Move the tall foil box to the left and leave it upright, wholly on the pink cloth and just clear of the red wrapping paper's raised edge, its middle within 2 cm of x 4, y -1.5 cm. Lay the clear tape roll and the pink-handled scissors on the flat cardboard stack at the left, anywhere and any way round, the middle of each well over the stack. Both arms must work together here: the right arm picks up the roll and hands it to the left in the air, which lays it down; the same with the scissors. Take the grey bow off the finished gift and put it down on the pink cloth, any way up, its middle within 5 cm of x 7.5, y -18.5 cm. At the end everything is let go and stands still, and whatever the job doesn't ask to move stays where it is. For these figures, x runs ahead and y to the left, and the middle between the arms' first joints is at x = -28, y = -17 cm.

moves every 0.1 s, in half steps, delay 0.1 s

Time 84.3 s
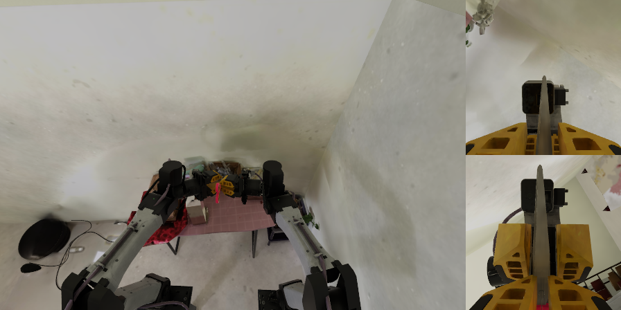C548 R484638342402509520498586449006 L486643350584530545502415552013

L499506506498496502495
L499506504
L499506506
L499506506
L499506506
L499506506
L499506506
L499506504
L501506504
L501506504
L501506504
L501506504
L501506504
L501506504
L499506504
L499506504
L499504504
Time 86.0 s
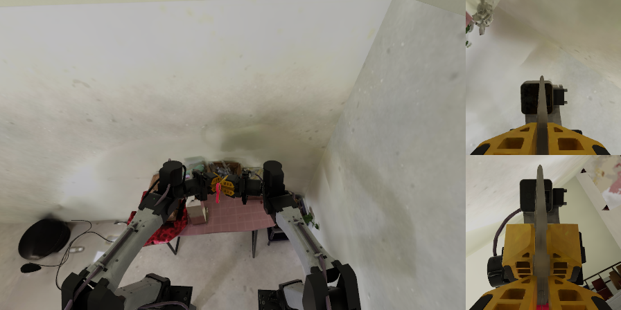C548 R484638342402509520498585448006 L486643350584530545502415552006

R500498502500500500532 L499504504
R500498500500500500532 L499504504
R500498500500500500520
L499488496506504497496
L501486494506504497496
L501488494504504497496
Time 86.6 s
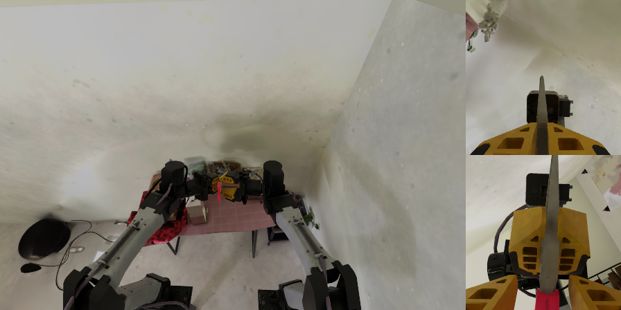C548 R485638342403509520498586449036 L486645352582533547503416555006

R525486488502500500500 L468450490518506497496
R549470475508500501500 L437410487530508496496
R573476489517500493500 L411416501538508511496
R582492508526500484500 L405422514546510526496
R572518534542502468500 L404442522553510545496
